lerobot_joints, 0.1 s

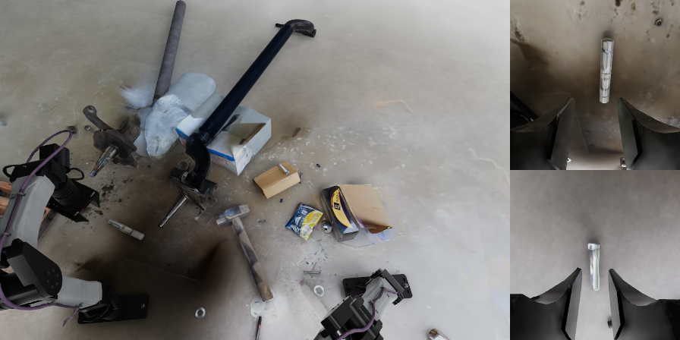R joints 120 136 112 -45 34 54, -196 89 44, 34 54 -77, 85 -52 1, 29. L joints 12 86 75 -70 -12 -49, 259 466 156, 10 23 -97, 89 -46 -2, 46. Camera -125 -30 945, 53 -2 -85, -7 -100 -1
{"right_j1.pos": 119.5, "right_j2.pos": 135.6, "right_j3.pos": 111.8, "right_j4.pos": -45.2, "right_j5.pos": 34.1, "right_j6.pos": 54.4, "right_grip.pos": 33, "left_j1.pos": 12.4, "left_j2.pos": 85.7, "left_j3.pos": 75.0, "left_j4.pos": -70.4, "left_j5.pos": -11.8, "left_j6.pos": -49.3, "left_grip.pos": 53}

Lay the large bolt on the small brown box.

{"right_j1.pos": 119.5, "right_j2.pos": 135.6, "right_j3.pos": 111.5, "right_j4.pos": -44.5, "right_j5.pos": 33.9, "right_j6.pos": 54.2, "right_grip.pos": 34, "left_j1.pos": 12.4, "left_j2.pos": 85.7, "left_j3.pos": 75.0, "left_j4.pos": -70.4, "left_j5.pos": -11.8, "left_j6.pos": -49.3, "left_grip.pos": 53}
